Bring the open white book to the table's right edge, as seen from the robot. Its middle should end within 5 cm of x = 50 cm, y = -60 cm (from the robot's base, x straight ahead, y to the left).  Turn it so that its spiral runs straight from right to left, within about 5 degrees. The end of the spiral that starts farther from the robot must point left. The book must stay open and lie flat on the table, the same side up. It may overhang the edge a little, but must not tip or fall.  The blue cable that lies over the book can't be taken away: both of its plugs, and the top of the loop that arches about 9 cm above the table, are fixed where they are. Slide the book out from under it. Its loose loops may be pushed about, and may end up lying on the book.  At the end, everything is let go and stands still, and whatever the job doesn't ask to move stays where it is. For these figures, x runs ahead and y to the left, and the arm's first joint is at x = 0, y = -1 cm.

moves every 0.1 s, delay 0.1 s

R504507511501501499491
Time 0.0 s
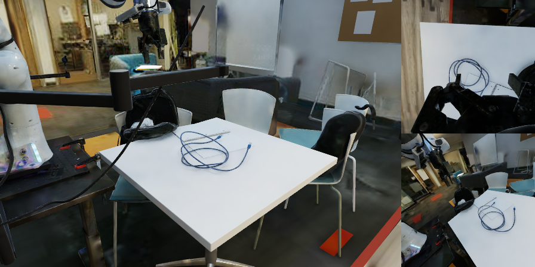C521 R458531509512596476430525567088e344446471

R508514523502501499491
R514525541504502498493
R519534556506503497500
R522539565507504497500
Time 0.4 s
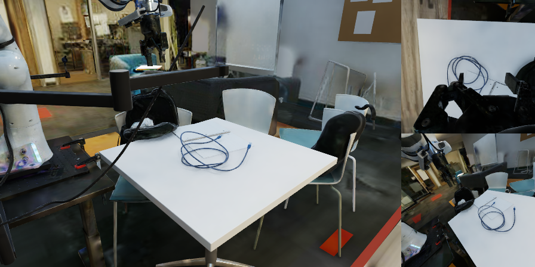C521 R460535514513597478431524568079e347446473

R525541568507505497500
R527541568507505497500
R528540567507505497500
R528540567508505497500
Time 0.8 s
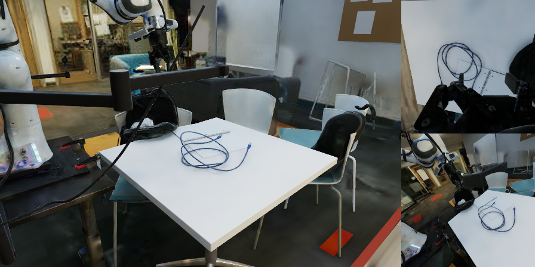C521 R466549535516598485433522571079e359448482

R528541567508506497500
R527542566508506497500
R527543566507505497500
R527544566507505497500
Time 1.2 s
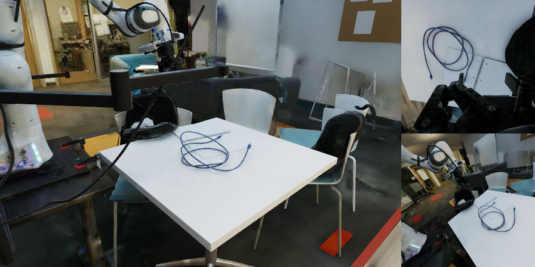C521 R472561553518598491437519575079e370453492

R527544566508505497500
R528545566508505497500
R528547566508505497500
R528548565508505497500
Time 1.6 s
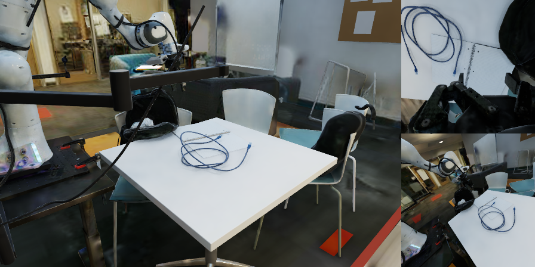C521 R477573568521598496439516578079e379460501

R527550565508505497500
R527551564508505497500
R527552563508505496500
R526554562508505496500
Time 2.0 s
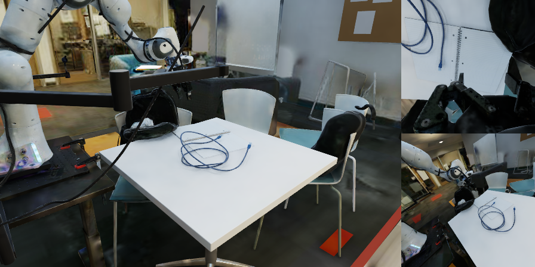C521 R483588585524597502443513581079e389471512

R526555561508505496500
R526557559507505497500
R527558557506504497500
R526556552504503497500
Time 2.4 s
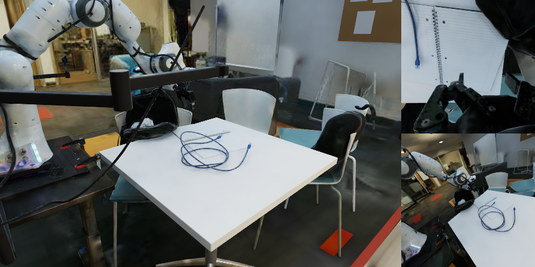C521 R488606602526596507446508584079e396489523

R525553548503503497500
R522545540502502498500
R519538533502502498500
R516528525
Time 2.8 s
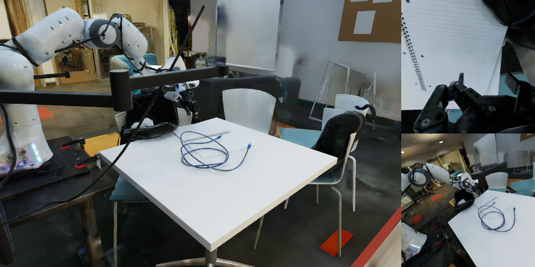C521 R491619612527596509446507584079e400505529

R513519519
R510510513
R507504509
R505500505
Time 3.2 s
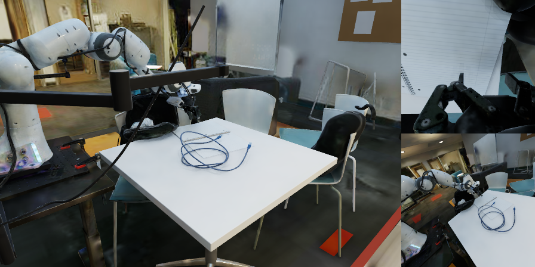C521 R494626616528595510447507584079e401515531

R503499503
R502499502
R502499501
hold
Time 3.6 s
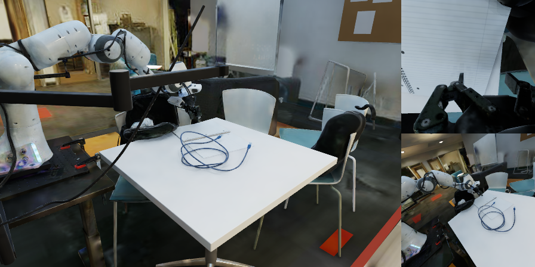C521 R495626617528595510447507585079e401517532

hold
hold
hold
hold
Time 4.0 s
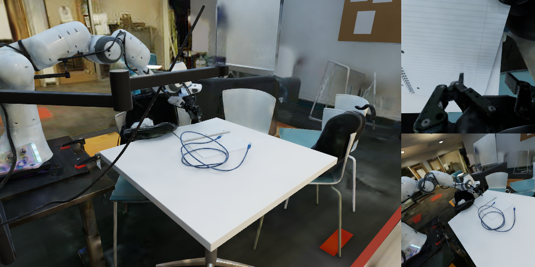C521 R495626618528595509448507585079e401518532

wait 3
R499501498499500501500
R498504496
R498504495
R498506494499500502500
R498507493
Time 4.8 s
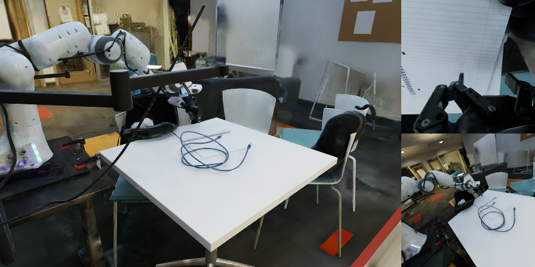C521 R495627617528596508448508585079e401518532

R498507493
R499507494499500502500
R499508493
R499507494
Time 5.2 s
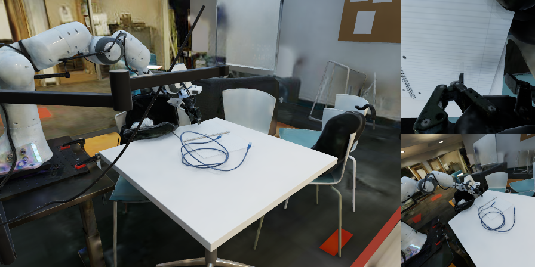C521 R495628615527596507449508585079e401519532

R500508496500499502500
R500509496499499503500
R500508497
R501508499
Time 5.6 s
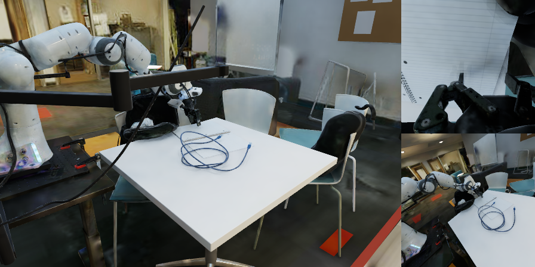C521 R494631614525597506449508586079e401520532

R501507501
R501507501
R501507501
R501507501
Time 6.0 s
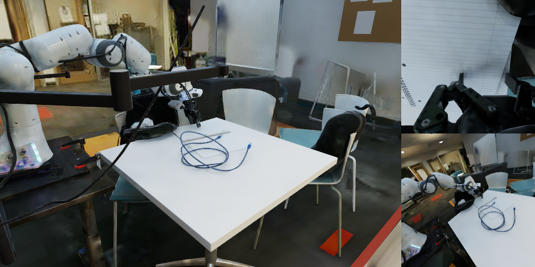C521 R494632613525597505450508586079e401522532

R501507501
R500500500500500500500
hold
hold
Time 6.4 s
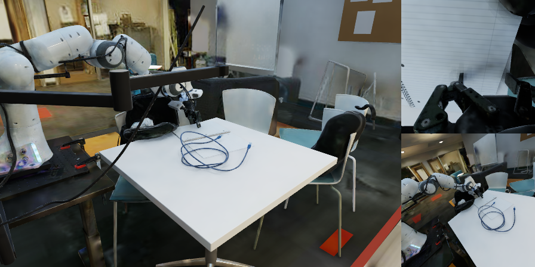C521 R494633614525597505450508586079e402522532

hold
R498501494
R496502487
R494503480
R492504472
R488506465
R485507459
R483508459498499501500
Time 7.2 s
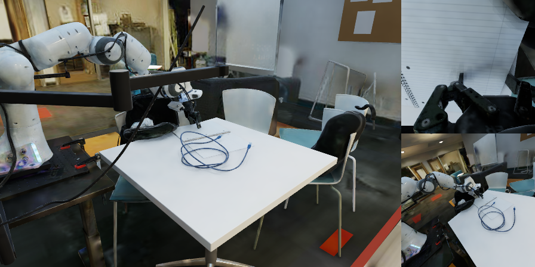C521 R494633610526596506450508586079e402517531

R482507458496499500500
R482508459495498500500
R482507461494497500500
R482506462494497499500
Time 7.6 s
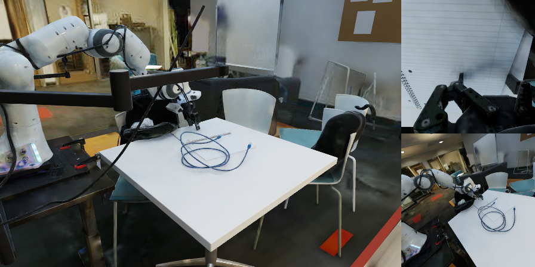C521 R493633604527596505450509586079e401512530

R482505462494497499500
R482505462495496499500
R482507461495496500500
R483506460496496501500
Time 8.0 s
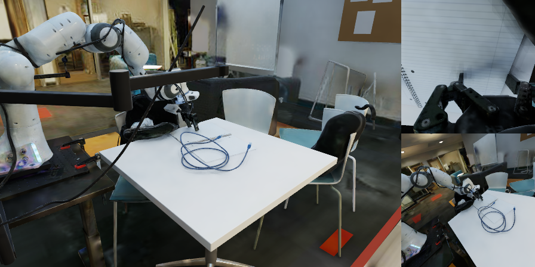C521 R491633598529596504449512585079e401507529

R483508459496495501500
R483509459496494501500
R483508458496494502500
R482508457496493502500
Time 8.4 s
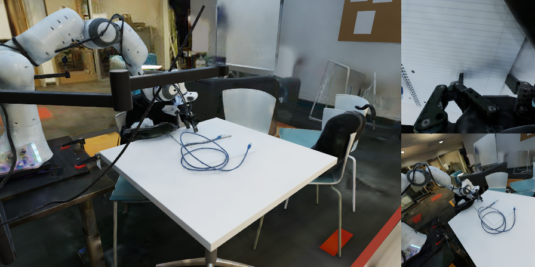C521 R490632593530595504448513584079e400503528

R482507457496492502500
R482505457496491502500
R482505458496491502500
R483506462496492503500
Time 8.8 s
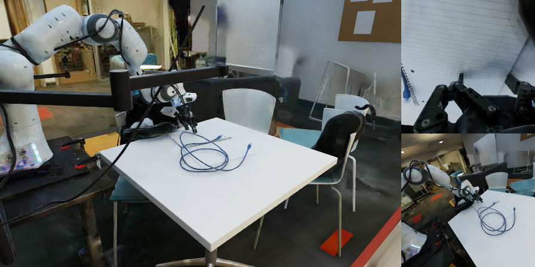C521 R489632588530595505445513583079e400500526

R483505463495493503500
R484505463495493503500
R484505463495492502500
R484506463496492502500
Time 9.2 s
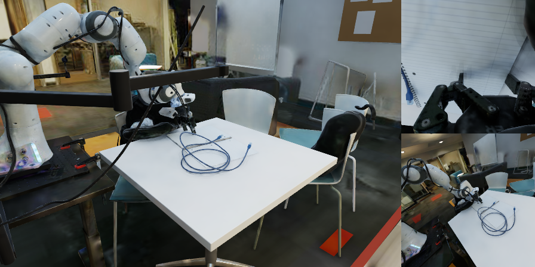C521 R487632585530595505443513581079e400497525

R484505463496492502500
R485504464496493503500
R487504466495494503500
R488506468495494503500
